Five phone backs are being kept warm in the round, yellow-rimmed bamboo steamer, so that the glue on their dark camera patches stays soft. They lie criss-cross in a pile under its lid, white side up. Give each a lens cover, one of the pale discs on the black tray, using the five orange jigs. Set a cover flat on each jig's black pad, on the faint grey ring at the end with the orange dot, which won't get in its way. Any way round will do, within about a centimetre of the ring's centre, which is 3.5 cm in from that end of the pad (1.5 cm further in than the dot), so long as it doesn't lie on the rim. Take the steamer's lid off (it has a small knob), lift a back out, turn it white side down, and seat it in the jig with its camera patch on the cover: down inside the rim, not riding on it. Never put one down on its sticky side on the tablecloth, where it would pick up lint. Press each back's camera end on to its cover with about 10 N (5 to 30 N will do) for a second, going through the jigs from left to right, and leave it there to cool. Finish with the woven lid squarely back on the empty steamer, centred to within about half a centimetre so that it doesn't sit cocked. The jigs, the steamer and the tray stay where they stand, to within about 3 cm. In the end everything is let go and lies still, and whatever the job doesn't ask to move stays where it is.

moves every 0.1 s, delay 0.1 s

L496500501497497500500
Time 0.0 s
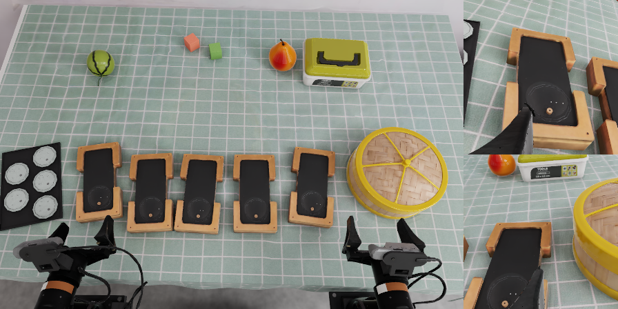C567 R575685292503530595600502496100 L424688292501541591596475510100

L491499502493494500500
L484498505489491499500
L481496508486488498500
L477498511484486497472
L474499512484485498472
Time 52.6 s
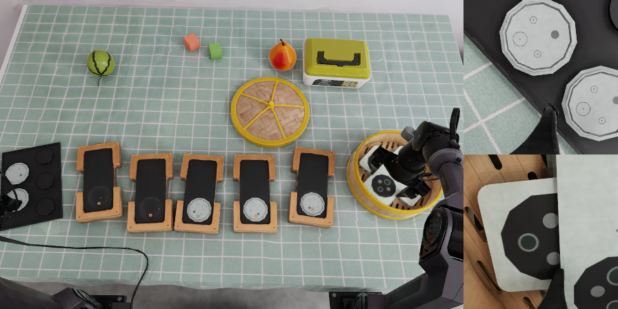C567 R597709323499600499568499426073 L365709312514596525587500450072

R500504501 L501497501
R501504501
R501504501
R500504501
R500504501
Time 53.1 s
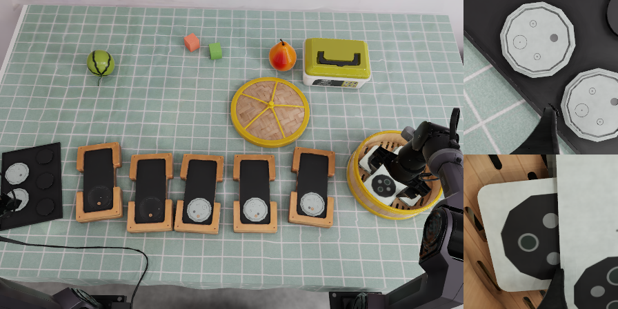C567 R597709323499600499568499426073 L365708312516595526587499450072

R500504501 L501507501
R501504501 L502514503
R501504501 L502518503
R501504501 L502520503500500502500
R500504501 L502517502
R500504501 L502514502
R500504501 L502512501
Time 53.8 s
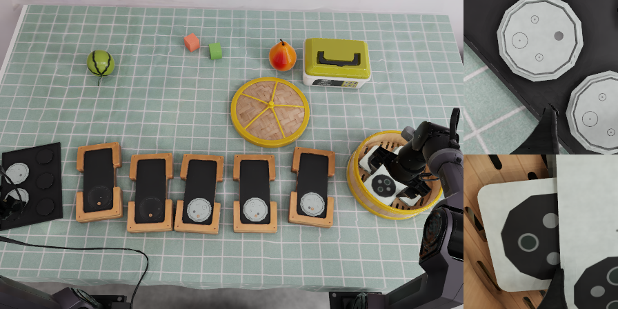C567 R597709323499600499568499426073 L364714313515595526587500451072

R500504501 L503511501
R501504501 L503509501
R501504501 L503506501
R501504501 L503504501
R500504501 L503503501
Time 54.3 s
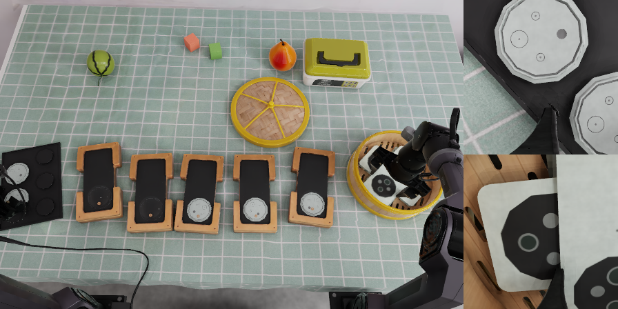C567 R597709323499600499568499426073 L364716313514595527587501451072

R500504501 L503503500
R500504501 L503503500
R501504501 L503503500500500500469
R500504501 L502501500500500500468
R500504501 L501501500500500500482
R500504501 L500500500500500500488
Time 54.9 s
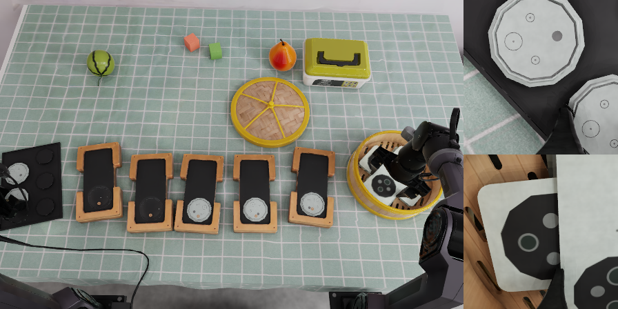C567 R597709323499600499568499426073 L365717313515595526587500450053

R501504501 L500500500500500500488
R501504501 L500500500500500500488
R501504501
R500504501
R500504501 L500492500
R500504501 L500485500
R500504501 L502473500
R501504501 L503462500
R501504501 L514466499
R501504501 L526475498500501501490
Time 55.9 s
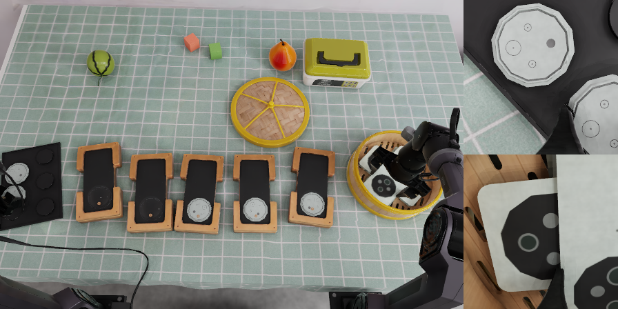C567 R597709323499600499568499426073 L367709313515595527587500450053

R500504501 L536486497500502500490
R500504501 L541493495
R500504501 L541496496499502500490
R500504501 L539496498
R501504500 L538496498501501502490
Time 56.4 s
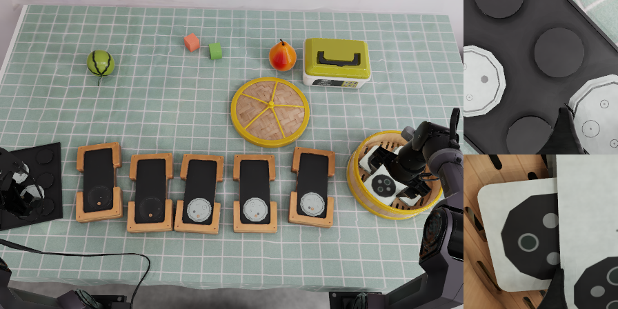C567 R597709323499600499568499426073 L384706311518595525584498446053

R501504501 L538496498
R500504501 L538496498501501501490
R500504501 L538496498
R500504501 L537496498501501501490
R501504501 L538497498
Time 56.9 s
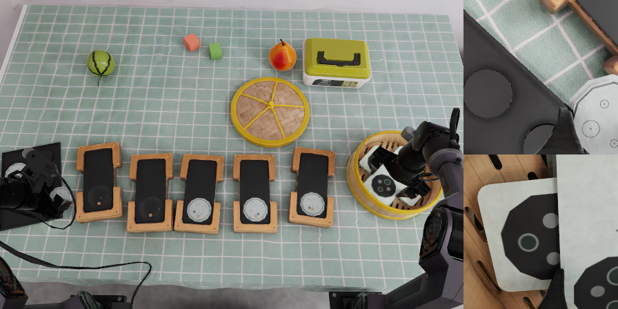C567 R597709323499600499568499426073 L401706310518595524583499444053

R501504501 L538497499501501501490
R500504501 L537497498
R500504501 L537497498500500502490
R500504501 L537497498501500502490
R501504501 L537497498501500501490
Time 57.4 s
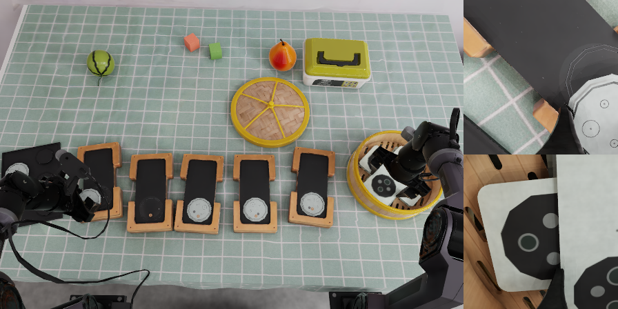C567 R597709323499600499568499426073 L419706309518596523581499441053

R501504500 L537497499501501501490
R501504501 L537497499
R500504501 L537497499
R500504501 L536497499502500501490
R500504501 L533497500
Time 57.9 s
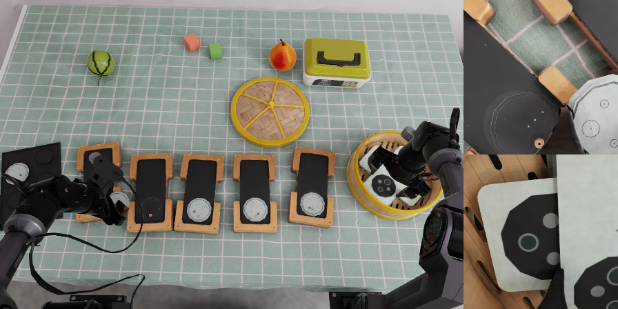C567 R597709323499600499568499426073 L435706307519596522579499439053

R500504501 L524497501
R500504501 L519497502502500501490
R501504501 L516496502
R501504501 L515496502
R500504501 L513497504
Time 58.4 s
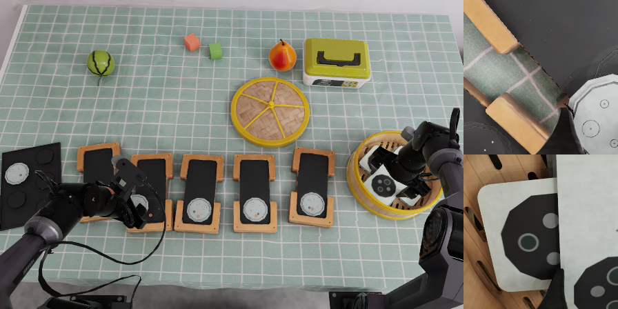C567 R597709323499600499568499426073 L445706305518596522578499438053

R500504501 L509496505
R500504501 L508496506
R501504501 L508496506
R501504501 L508496507502500500490
R500504500 L508497507
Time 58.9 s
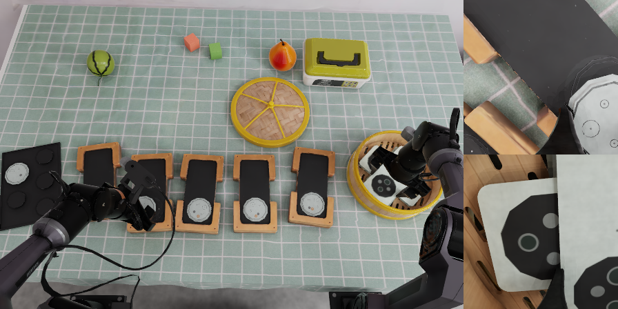C567 R597709323499600499568499426073 L449706305518596522578499438053

R500504501 L507497507
R500504501 L504497507
R501504501 L502497507
R501504501 L501496507
R500504501 L500496507
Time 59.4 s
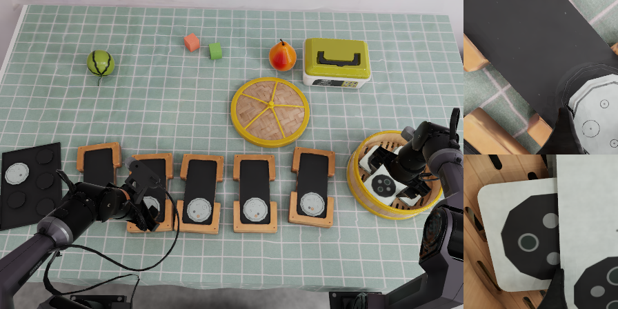C567 R597709323499600499568499426073 L451706305518596521578499438053

R500504501 L500496507
R500504501 L500497507
R501504501 L500497505
R501504500 L500498503
R500504501
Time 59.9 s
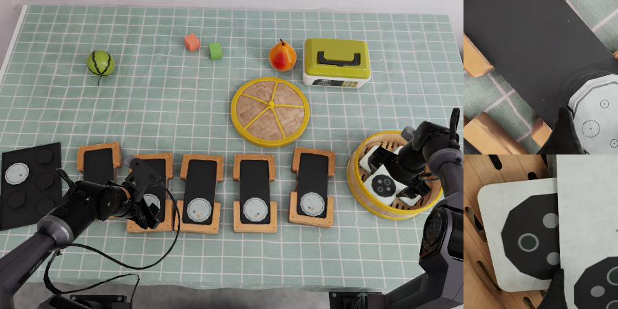C567 R597709323499600499568499426073 L451705306518596523578500438053

R500504501
R500504501
R501504501
R501504500 L500505501
R500504501 L500511501
R500504501 L500513501
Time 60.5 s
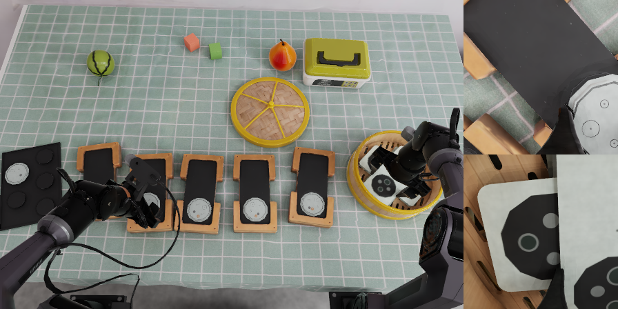C567 R597709323499600499568499426073 L451705307518595524579501438053

R500504501 L499514498500501500490
R501504501 L499513496
R501504501 L499512496
R500504501 L499511496
R500504501 L499511496
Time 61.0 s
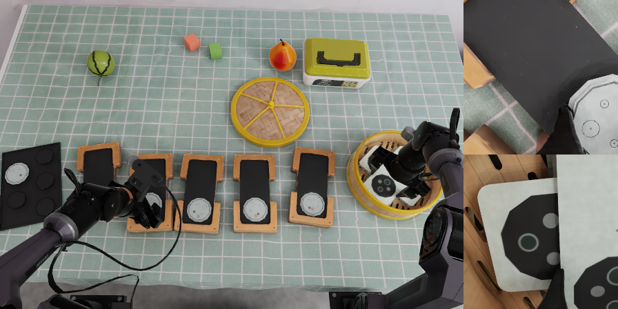C567 R597709323499600499568499426073 L451709308518595525578502437053

R500504501 L499508496
R501504501 L499506496
R501504501 L499504495
R500504501 L499504495
R500504501 L499504495498499500514
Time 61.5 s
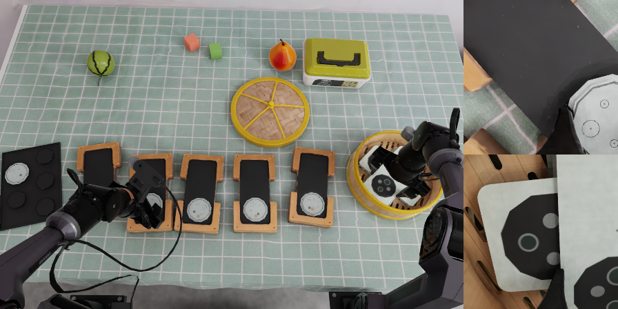C567 R597709323499600499568499426073 L451710308518595525578502438053

R500504501 L499504495498499500510
R501504501 L499503496499500500506
R501504501 L499502497
R500504501
R500504501
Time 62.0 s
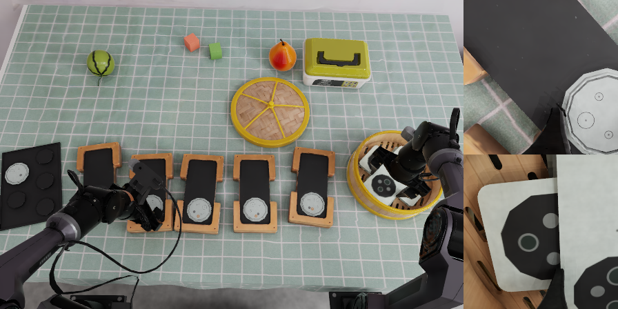C567 R597709323499600499568499426073 L451711307518595524578501438063

R500504501
R501504501
R501504501 L500492500
R500504501 L500484500
R500504501 L491479506500498500500
R500504500 L482477512500497501500
R501504501 L471483518500496501500
R501504501 L465489519499496502500
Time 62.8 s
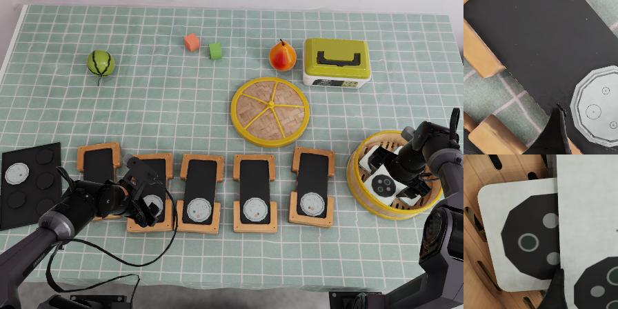C567 R597709323499600499568499426073 L446706309517596524580501440063

R500504501 L462493520499496501500
R500504501 L462496519498496501500
R500504501 L461498517498496501509
R501504501 L461498516498496501509
R501504501 L461498516498496500505
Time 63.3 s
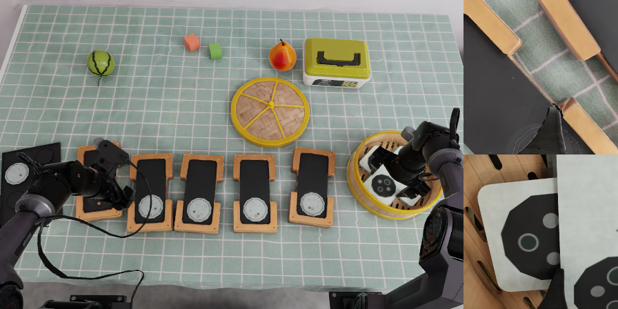C567 R597709323499600499568499426073 L430705317513596524584502446071

R500504501 L461499515498496500500
R500504501 L461499514498496500500
R500504501 L460499513499496499500
R501504501 L460499512499496499500
R501504501 L460499511499497499500
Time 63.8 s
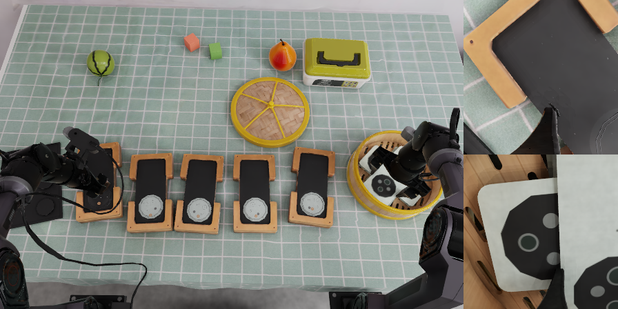C567 R597709323499600499568499426073 L413705324512596524588501452071

R500504501 L459499510499497499500
R500504501 L459499508499497499500
R500504501 L459499507499497499500
R501504501 L459500506499497499500
R501504501 L459500505500497498500
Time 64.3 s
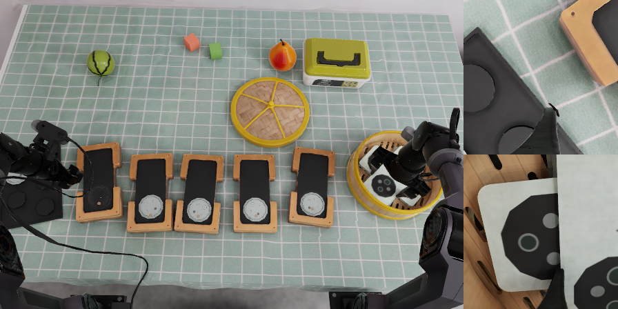C567 R597709323499600499568499426073 L395706328510597524590501457071

R501504501 L459500505500497498500
R500504501 L459500503500497498500
R500504501 L459500502500497499500
R500504501 L459499501501497499500
R500504500 L463499500
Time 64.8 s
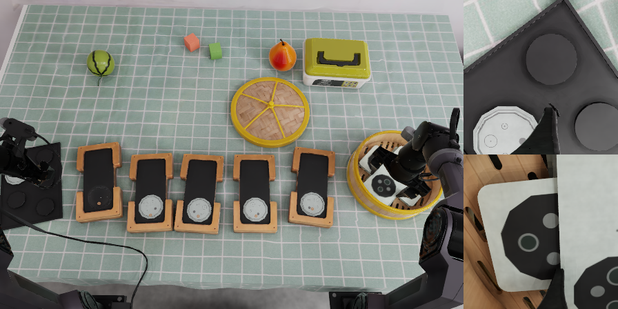C567 R597709323499600499568499426073 L378707330510596525593500462071

R501504500 L473499500501498499500
R501504501 L478499499
R500504501 L481499499
R500504501 L483499499500499498500
R500504501 L485498499
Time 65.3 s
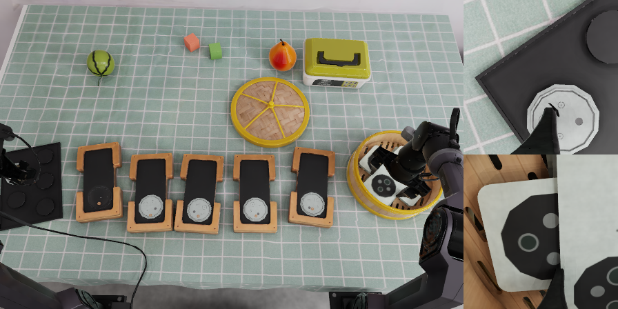C567 R597709323499600499568499426073 L367708330509596527593501464071

R501504501 L490498499
R501504501 L492498499
R500504501 L492498499501499499500
R500504501 L492498499
R500504501 L491498499
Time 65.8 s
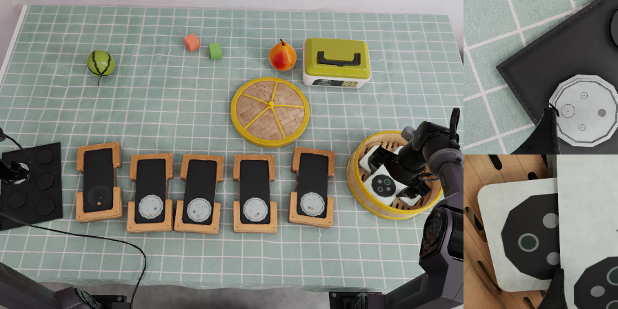C567 R597709323499600499568499426073 L363708329510596527594500466071

R501504501 L491498499
R501504501 L495497499
R500504501 L498497499
R500504501 L500497500
R500504500 L500497500
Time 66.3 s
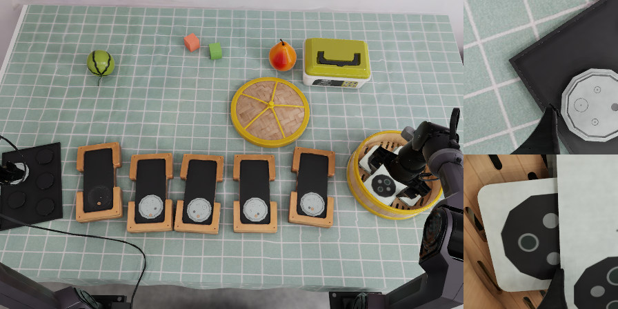C567 R597709323499600499568499426073 L361708329509596528594501466071

R501504501 L500498500
R501504501 L500498500
R500504501
R500504500
R500504500
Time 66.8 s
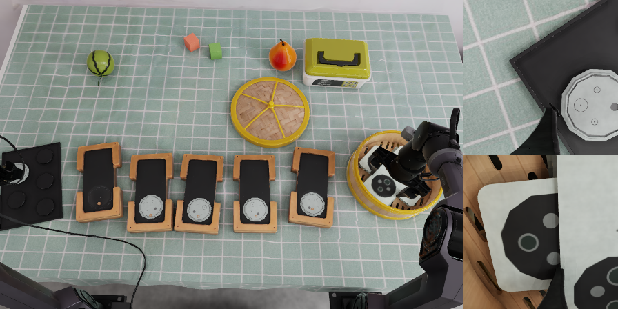C567 R597709323499600499568499426073 L361708329510596528594500466071

R501504501
R501504501
R500504500 L501507501
R500504501 L501514503
R500504501 L501518504501500501500
R500504501 L501519504
R500504500 L501516502
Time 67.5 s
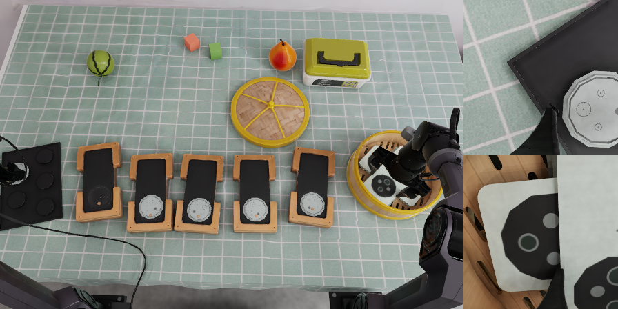C567 R597709323499600499568499426073 L361712330511595528594499466071

R501504501 L502513502
R501504501 L503511501
R500504500 L503511501
R500504501 L503509501
R500504501 L502506501
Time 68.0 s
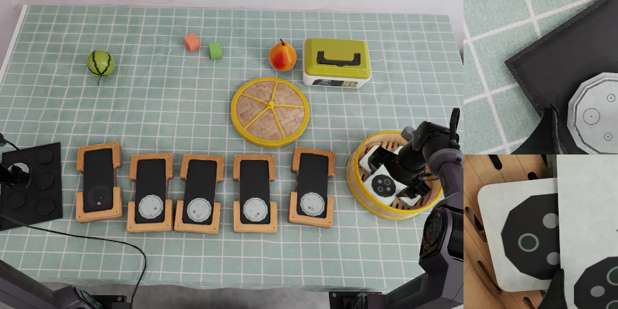C567 R597709323499600499568499426073 L361716330510595528594500466071

R500504501 L503504501
R501504500 L503503501
R501504500 L503503501
R500504501 L503503501
R500504501 L502502501500500500469
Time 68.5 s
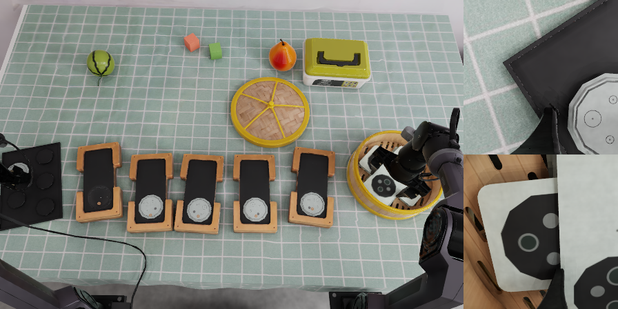C567 R597709323499600499568499426073 L361716330510595528594500466071

R500504501 L501501501500500500469
R500504501 L501500500500500500482
R501504501 L500500500500500500489
R501504500 L500500500500500500489
R500504501 L500500500500500500489
R500504501
R500504501
R501504501 L500492500
R501504500 L500484500
R500504500 L502473499
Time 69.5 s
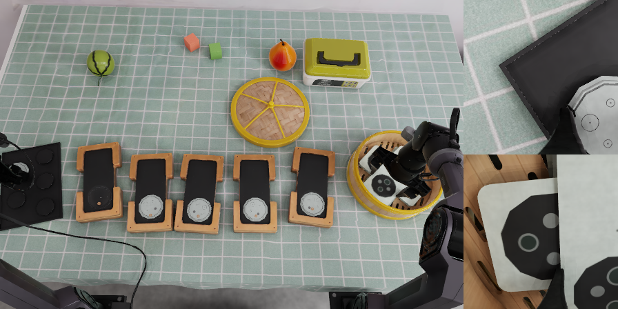C567 R597709323499600499568499426073 L362716330511595528594500466052

R500504501 L504462499
R500504501 L515465496501502501490
R501504500 L527474492500504501490
R501504500 L536486489500505501490
R500504501 L540493486499505500490
